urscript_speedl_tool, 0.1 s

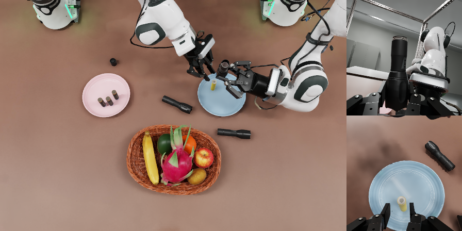R 126 951 502, 55 75 -37, -56 0 -83, 36. L 148 806 435, -93 -30 22, 29 -20 94, 38. Camera 1050, -2 94 33, 100 2 0

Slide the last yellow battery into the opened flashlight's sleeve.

speedl(in_tool([0.000, 0.000, 0.000, 0.00, 0.00, 0.00]), a=5) # right
rq_move(152) # right
speedl(in_tool([0.000, 0.000, 0.000, 0.00, 0.00, 0.00]), a=5) # left
rq_move(255) # left
